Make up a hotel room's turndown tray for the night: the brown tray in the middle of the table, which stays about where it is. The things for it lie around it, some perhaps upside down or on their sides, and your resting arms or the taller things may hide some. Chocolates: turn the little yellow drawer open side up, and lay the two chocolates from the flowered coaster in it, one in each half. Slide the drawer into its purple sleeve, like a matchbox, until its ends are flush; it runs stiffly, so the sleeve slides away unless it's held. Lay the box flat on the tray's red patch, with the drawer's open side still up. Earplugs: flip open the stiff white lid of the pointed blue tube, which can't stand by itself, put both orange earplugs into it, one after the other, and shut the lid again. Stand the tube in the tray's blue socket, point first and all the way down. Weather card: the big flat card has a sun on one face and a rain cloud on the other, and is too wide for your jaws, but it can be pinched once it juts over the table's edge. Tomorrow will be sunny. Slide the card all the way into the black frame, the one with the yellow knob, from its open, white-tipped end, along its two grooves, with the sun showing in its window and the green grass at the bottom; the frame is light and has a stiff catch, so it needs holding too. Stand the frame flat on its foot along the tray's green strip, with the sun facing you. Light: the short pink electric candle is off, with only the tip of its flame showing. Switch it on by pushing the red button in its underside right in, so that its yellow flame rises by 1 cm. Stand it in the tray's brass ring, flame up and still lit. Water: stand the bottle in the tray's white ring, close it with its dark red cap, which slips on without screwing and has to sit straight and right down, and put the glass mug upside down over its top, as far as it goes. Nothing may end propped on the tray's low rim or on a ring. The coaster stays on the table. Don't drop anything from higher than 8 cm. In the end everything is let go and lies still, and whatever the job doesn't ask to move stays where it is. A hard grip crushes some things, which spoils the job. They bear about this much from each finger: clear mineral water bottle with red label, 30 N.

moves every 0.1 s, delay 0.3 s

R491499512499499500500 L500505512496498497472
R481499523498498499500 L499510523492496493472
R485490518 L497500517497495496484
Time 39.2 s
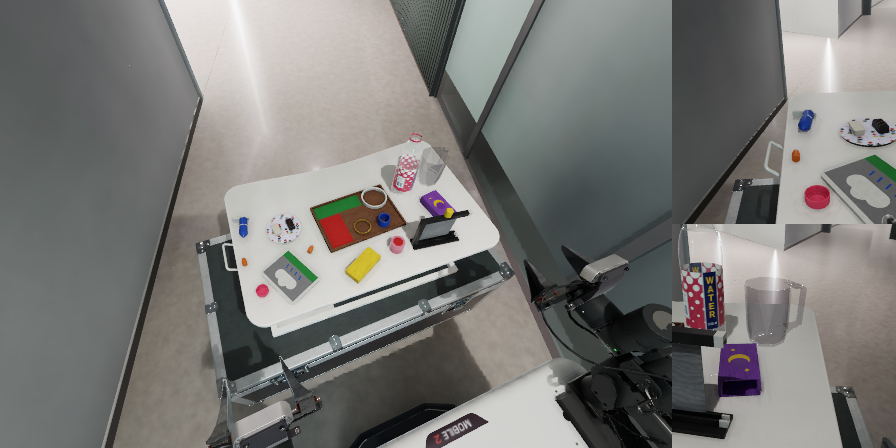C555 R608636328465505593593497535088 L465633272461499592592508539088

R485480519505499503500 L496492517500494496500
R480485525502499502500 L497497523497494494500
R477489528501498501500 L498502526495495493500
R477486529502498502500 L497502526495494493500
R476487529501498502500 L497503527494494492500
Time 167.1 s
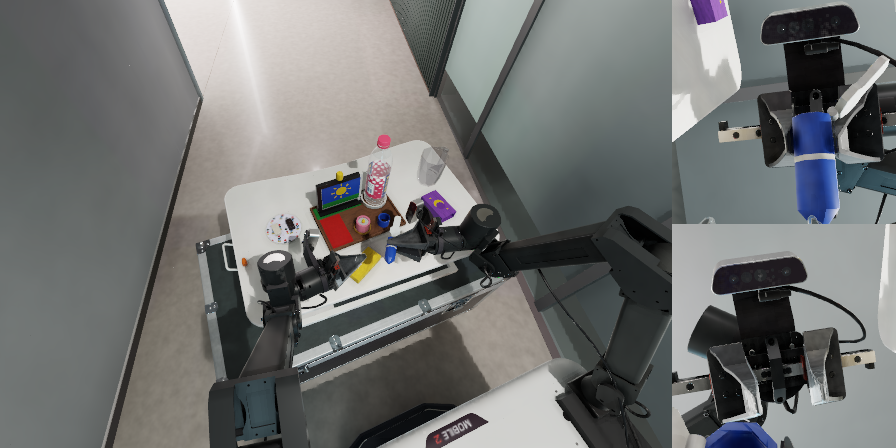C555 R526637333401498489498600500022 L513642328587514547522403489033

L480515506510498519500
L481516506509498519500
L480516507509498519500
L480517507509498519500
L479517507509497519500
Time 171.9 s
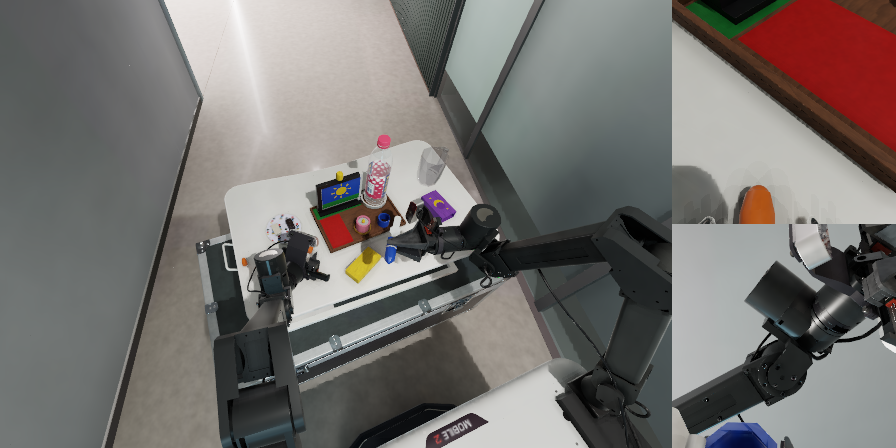C555 R526637333401498489498600500022 L482674351531551580593501463033

L499498502
hold
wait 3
R509502494506501499490 L500500500500500499466
R518505488511502498490 L500500500500500499466
R516505486517503498490 L500500500500500500481
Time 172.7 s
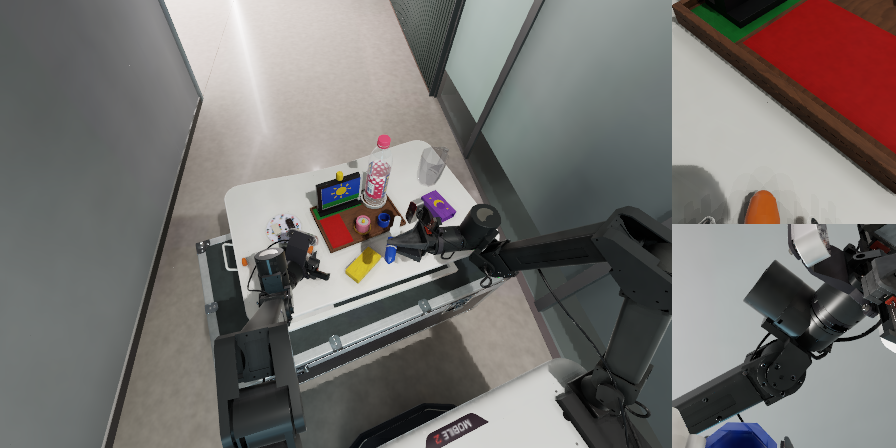C555 R526637333401498489498600500022 L481673351531550581593501464033

R510505488521503497490 L500500500500501500489
R500506492522504497490 L500500500500500500489
R494507496522504496490 L501501499500500500489
R491507497522504496490
R492507498522504496490
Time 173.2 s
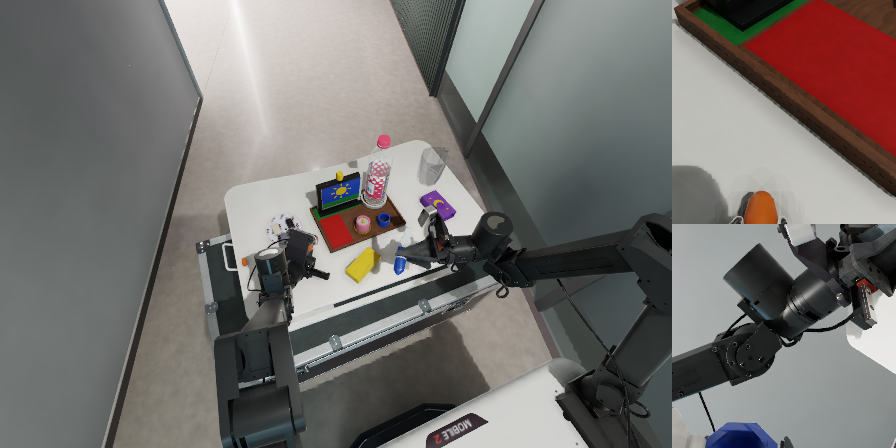C555 R532640328400504493503598521022 L481673351531550581593501464012

R491507498522504497490 L501486499499500499490
R491507499522504496490 L501472498498499499490
R492506498522503496490 L504461494494495497490
R492506499521503496490 L507459491490490494490
R495502499514502498490 L506478492491492495490
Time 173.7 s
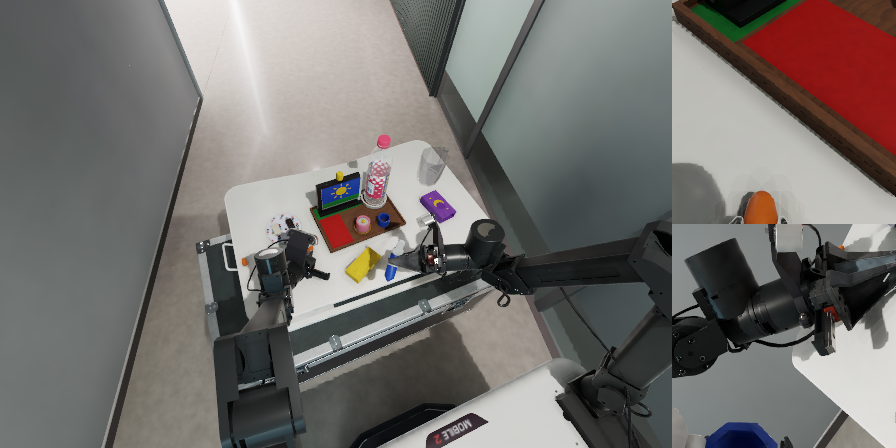C555 R527644327401512501511584552022 L481671351531551580593500464011

R495502499515503498490 L505489491489491494490
R493504499518503497490 L506492487486488493490
R491505498521503497490 L508485486485486492490
R491506499521504497490 L510484487486486492490
R491506499522504497490 L508489486484486492490
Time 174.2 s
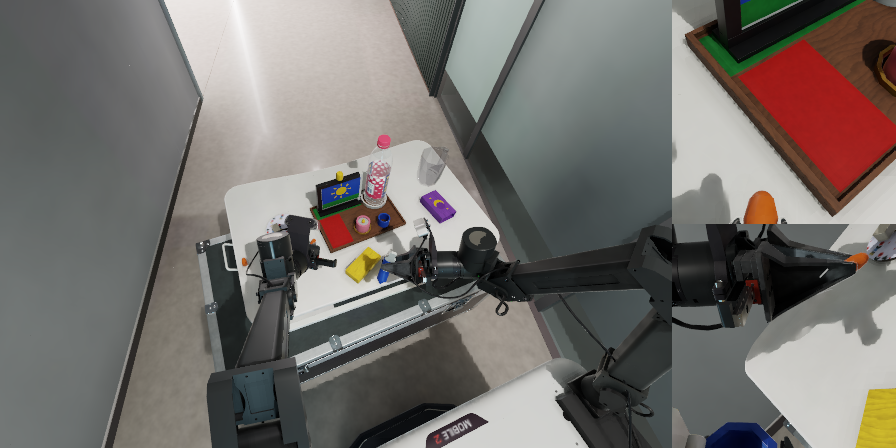C555 R524647326402517509518566573022 L484659347526560576596489476011

R491506499522504497490 L508491485484486492490
R491506499522504497490 L509489484484486492490
R491505499522504497490 L509489484484486492490
R492504499522504497490 L508488484485486492490
R492504500522504497490 L508489483484486492490
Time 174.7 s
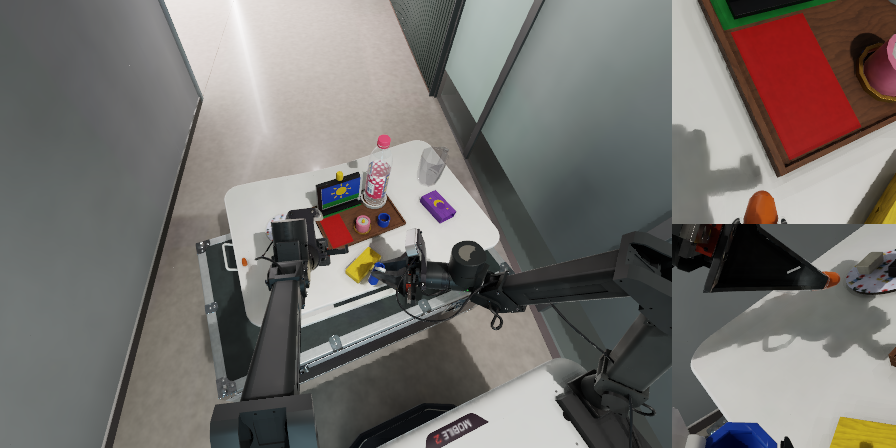C555 R519650325404519520525537589022 L489653342520573565597474500011

R491504500522504497490 L509489483484486492490
R490503500522504497490 L509490483484486492490
R483502503522504498490 L509494482483486492490
R478501506522504498490 L509494481483486493490
R472501510520504498490 L510493481483486492490
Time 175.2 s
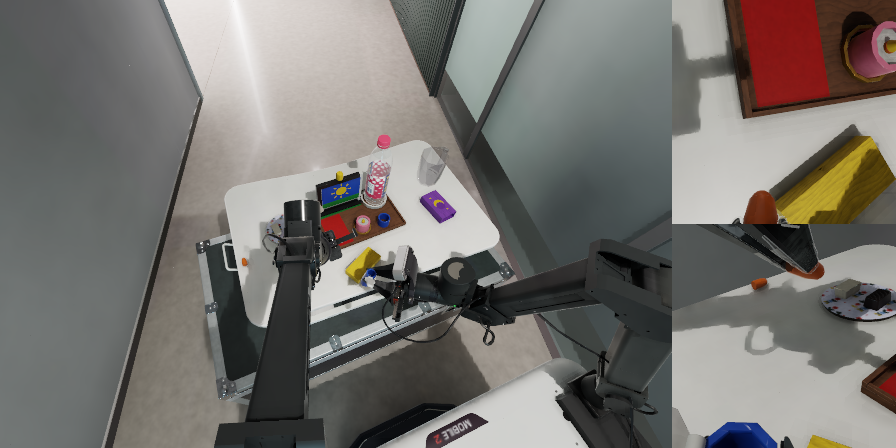C555 R515654324406517530531503595022 L494646337518584551590465526011

R469500513517503498490 L510492481482486492490
R481499509510502499490 L510492481482486492490
R494500504504501499490 L511492480482487492490
L511492480483487492490
L511492480483487492490
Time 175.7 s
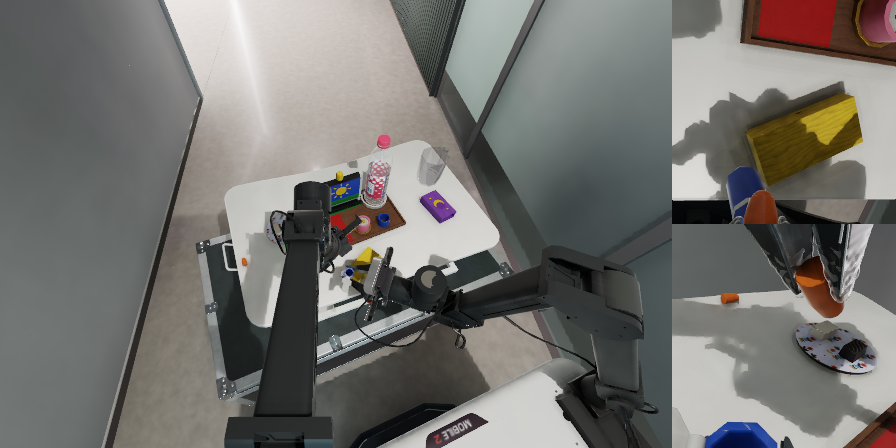C555 R503656327408511539535473590022 L499641331520592534577463552011

L511499480482487492490
L511506480482487492490
L507512486486490494490
L503513492491493496490
L501512495494495498490
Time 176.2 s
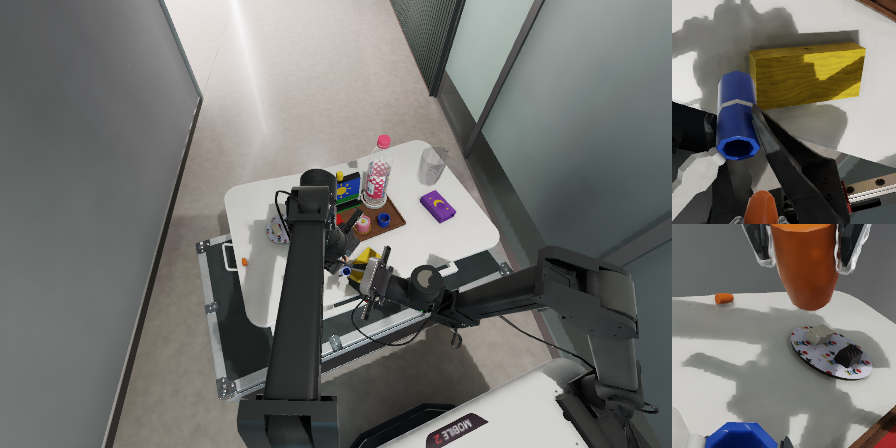C555 R502656328409511539535471589022 L504638325527595517560470574011

L500510496496497498490
L499508498497498499490
L499507499
L498508500
L498509500
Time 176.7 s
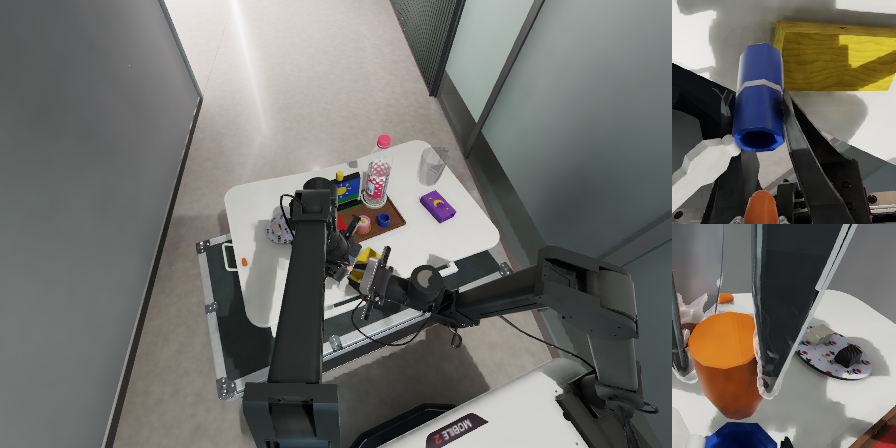C555 R502656328409511539535471589022 L506643322531595510552475582011

L498507499
L499504497
L499502497
L499501496
L499500496
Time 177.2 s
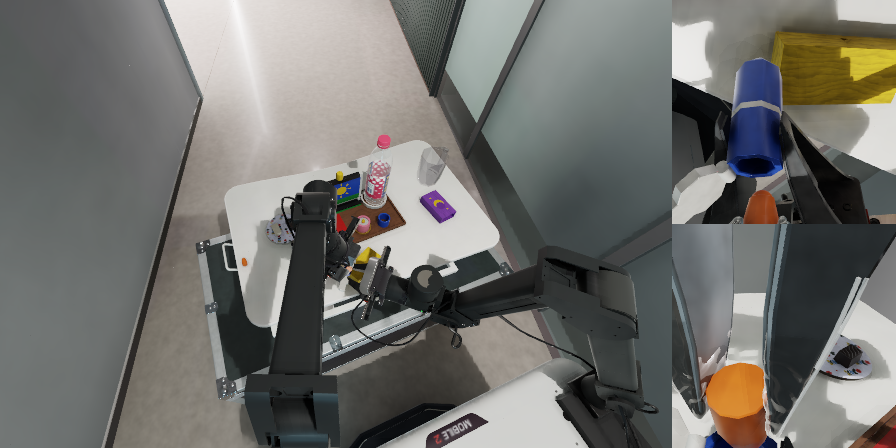C555 R502656328409511539535471589022 L506646324531594509551475582012

L499500496
L499500497
L500500498
hold
hold
hold
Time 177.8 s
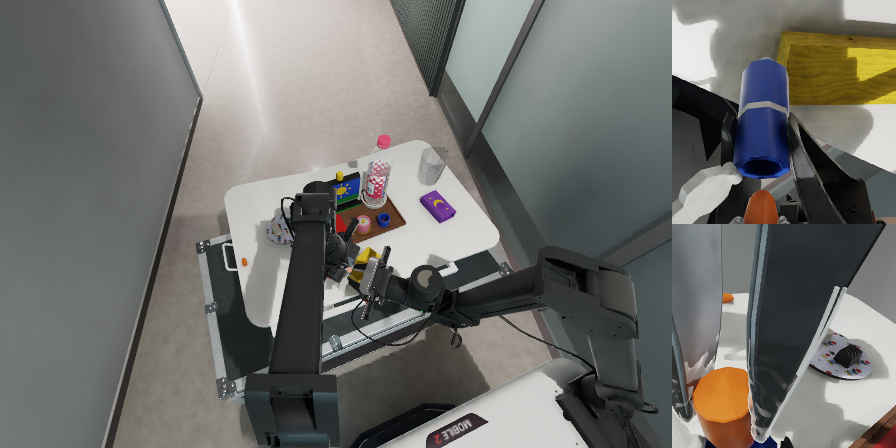C555 R502656328409511539535471589022 L506646323531595508551476582012

L500502501
L499504502500501498490
L499506503
L499507504
L500506504
L500506503
L500506502
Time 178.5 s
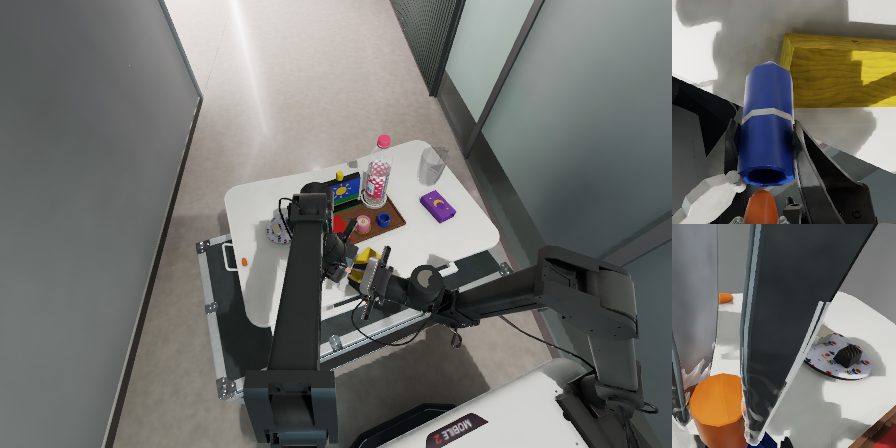C555 R502656328409511539535471589022 L505647323533594508551476583012

L500506502
L500506503
L500506503
L500504502
L500503501
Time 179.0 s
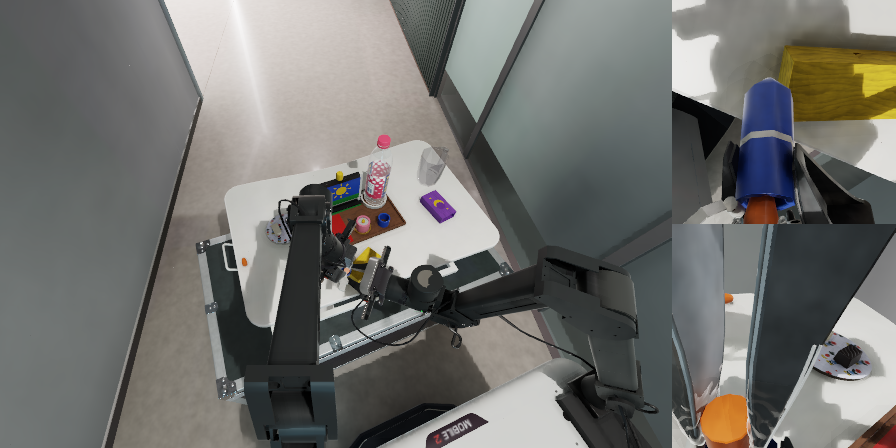C555 R502656328409511539535471589022 L505649324533594508551476583012

L501502501
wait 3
L500501500500500500514
L500501500500500500511
L500501500500500500507
hold
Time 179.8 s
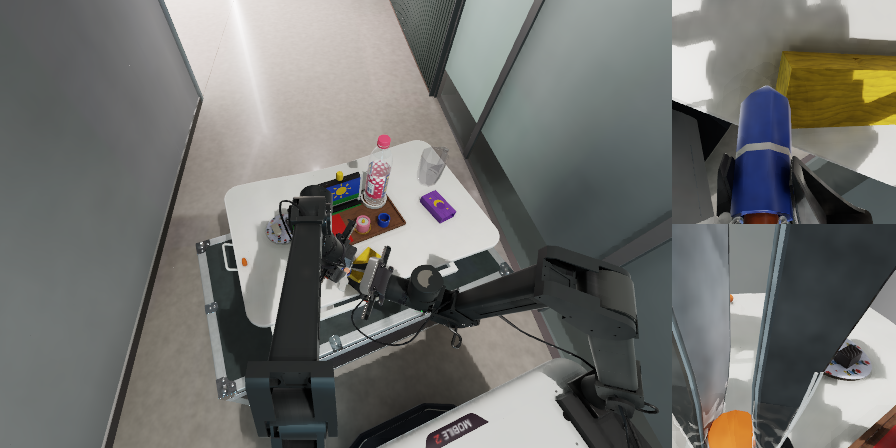C555 R502656328409511539535471589022 L505651325533594508551475583013

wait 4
L502491495
L504482492
L494475492502501503510
L485472497505503506510
L473477503509505510506
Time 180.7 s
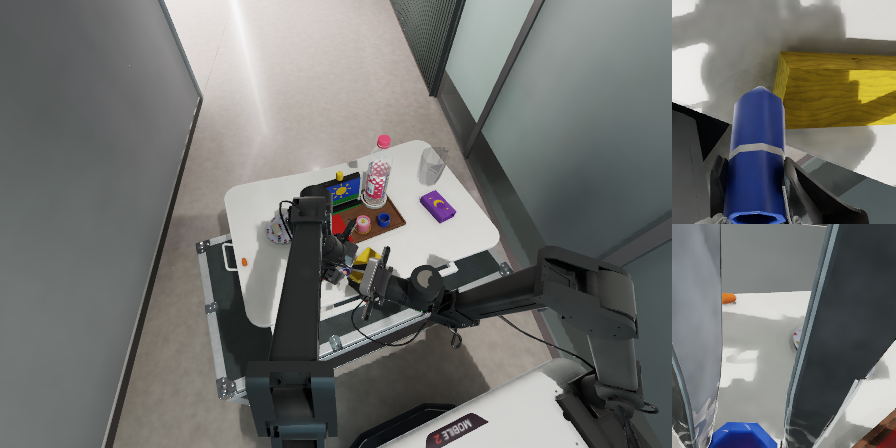C555 R502656328409511539535471589022 L505650324533594507551476583021

L465483505511507513500
L473488505509505510500
L474491507510506511500
L468493509511507513500
L476492509510506510500
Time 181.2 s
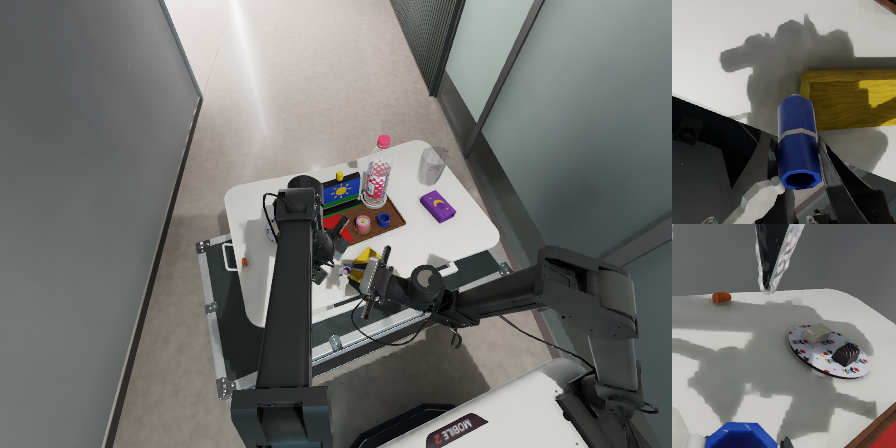C555 R502656328409511540535471589022 L495641323521597513559476577031

L472495510511506510500
L467499510512507512500
L475498510510506510500
L473499511511506511500
L469503511512507513500
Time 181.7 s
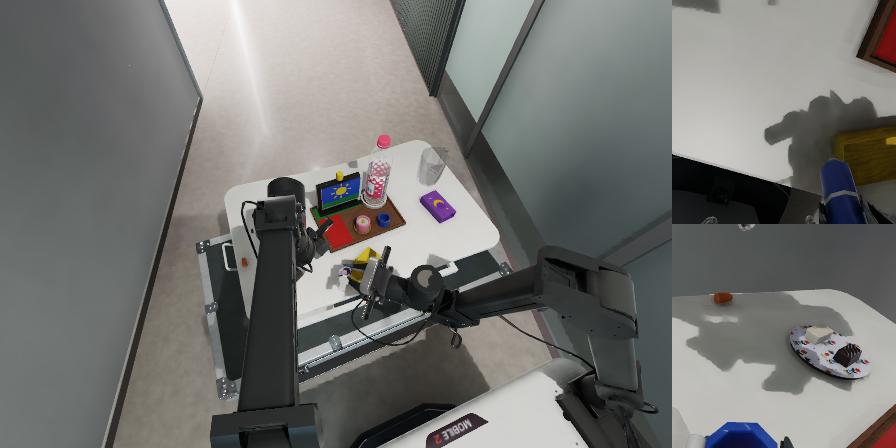C555 R502656328409511539535471589022 L483641325508597523570478568031

L475501511511506511500
L472502513512506511500
L469505513513507512500
L473503512511506511500
L472504513511505511500
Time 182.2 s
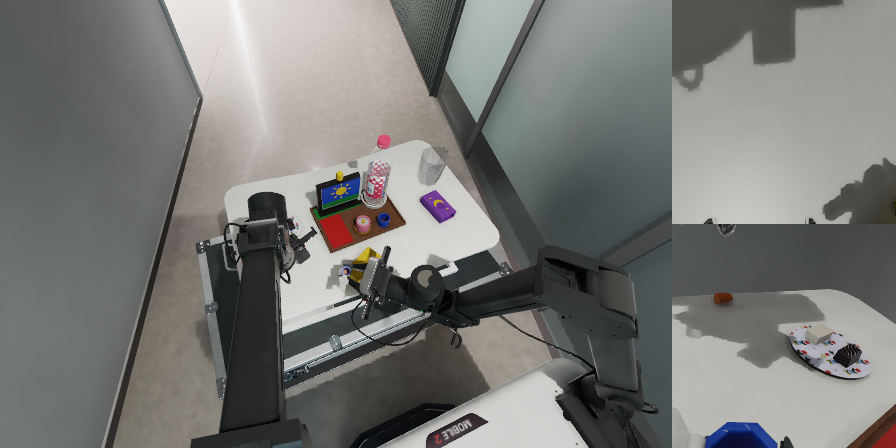C555 R502656328409511539535471589022 L471645327495594535579483558031

L470508513513506512500
L473509513512506512500
L472509514512506512500
L474508514512506511500
L477508513511506510500
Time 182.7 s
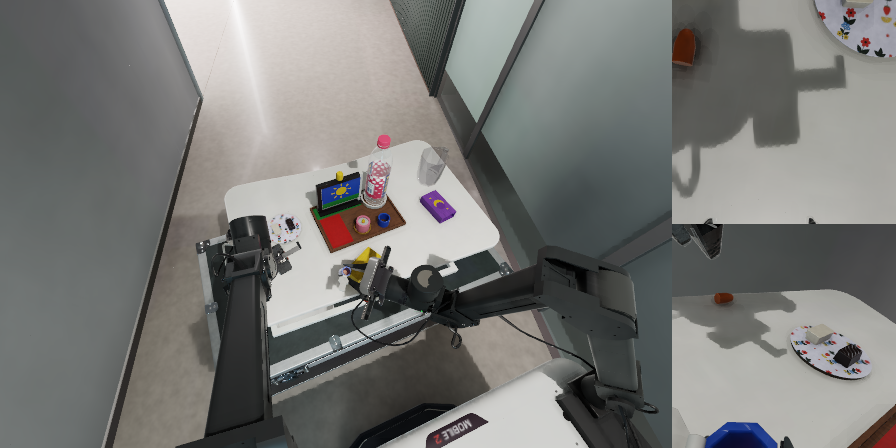C555 R502656328409511539535471589022 L458654329485587547587489549031

L482505513510505508500
L486505512508504506500
L489503510507504505500
L490502509507503504500
L492500508506503504500
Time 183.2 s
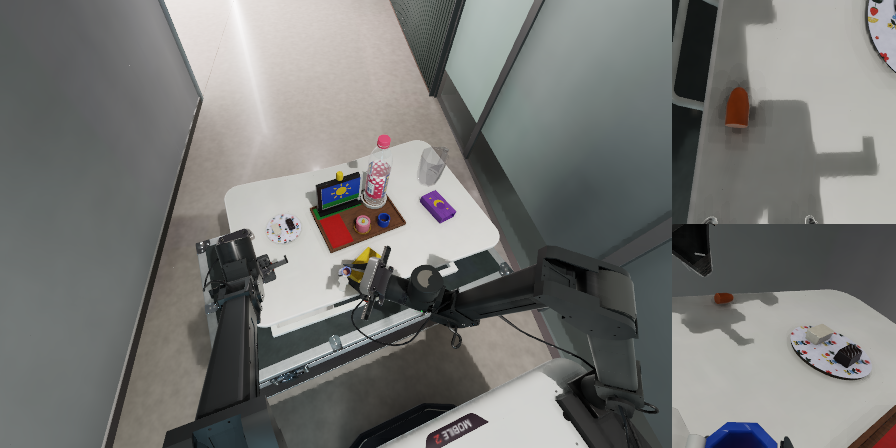C555 R502656328409511539535471589022 L448661331477578557591497542031

L493499508506502503500
L494499508505502503500
L494499508505502503500
L494499507505502503500
L495498506504502502500
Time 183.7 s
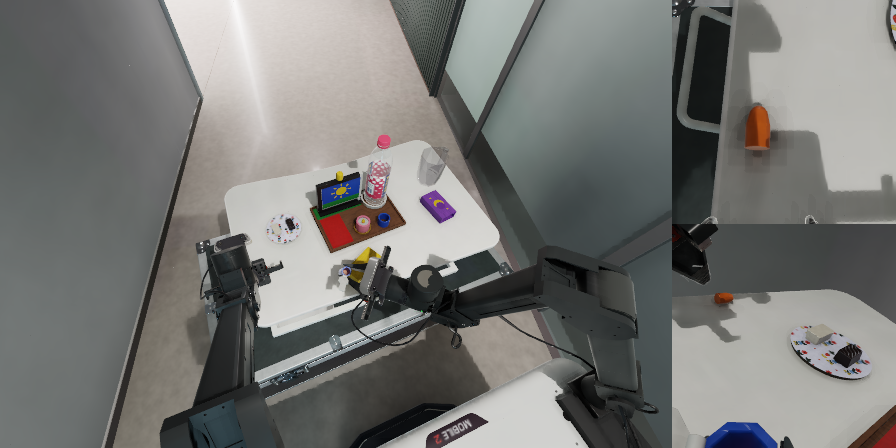C555 R502656328409511539535471589022 L444664332475574562592499538031

L497496506504501501500
L499495506504501501500
L500495506503501501500
L500494506503501500500
L499494506503501500500
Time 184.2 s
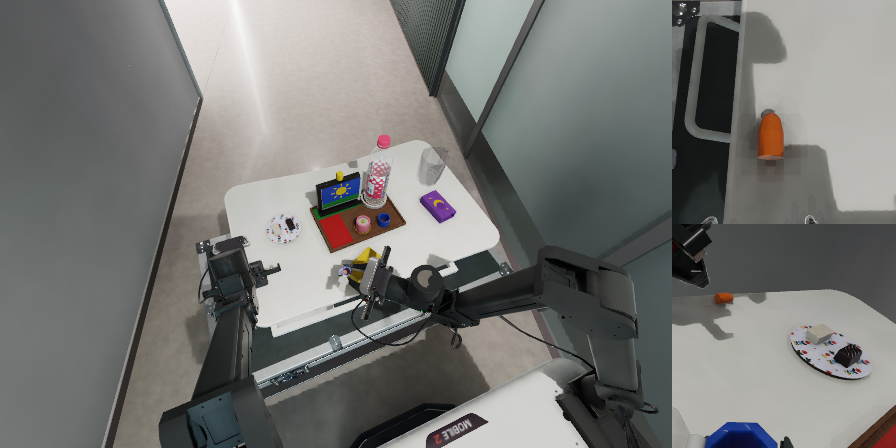C555 R502656328409511539535471589022 L442666332474573564593501537031

L500495505
L499496503
L499498502
hold
hold
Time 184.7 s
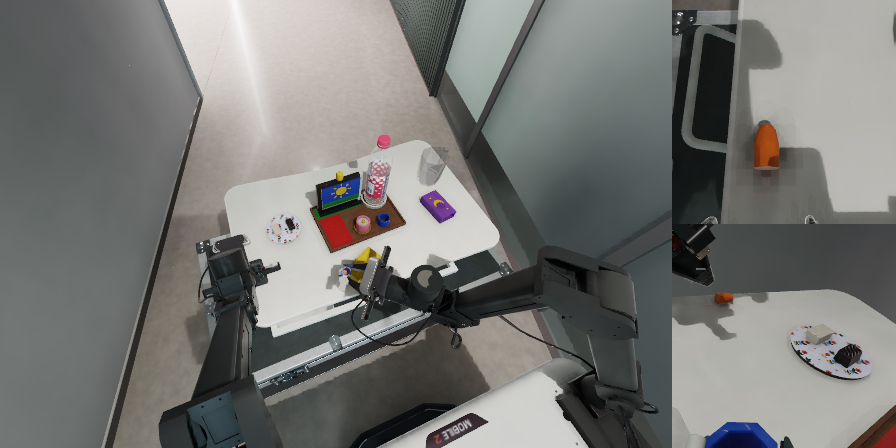C555 R502656328409511539535471589022 L442665334474571565593500536031

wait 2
L499507507
L497512512
L498511510500499501500
L498508509
L496506509
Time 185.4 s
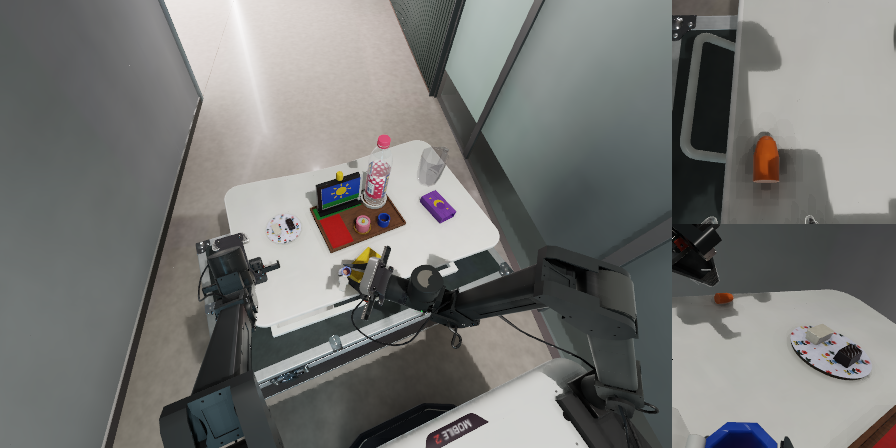C555 R502656328409511539535471589022 L441666335474571566593500536031

L497507508
L497506506
L498504505
L498503505
L498504505
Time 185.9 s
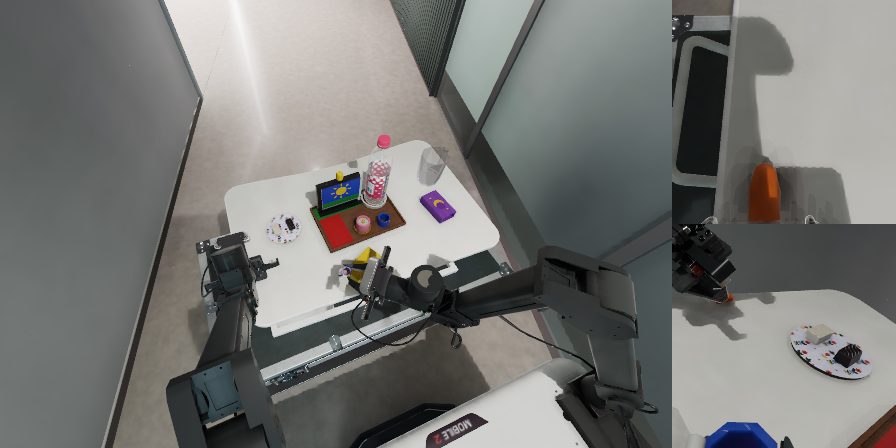C555 R502656328409511539535471589022 L439671339474571566593501537031

L498505505
L499503503
hold
hold
hold
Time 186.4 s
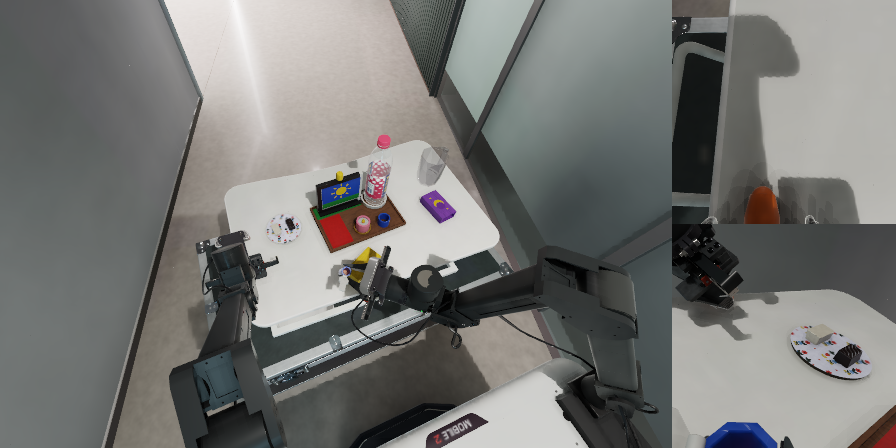C555 R502656328409511539535471589022 L439673341474571566593501537031

hold
hold
hold
R500500500501494498490 L500500500500500500468
R500500499502488497490 L500500500500500500468
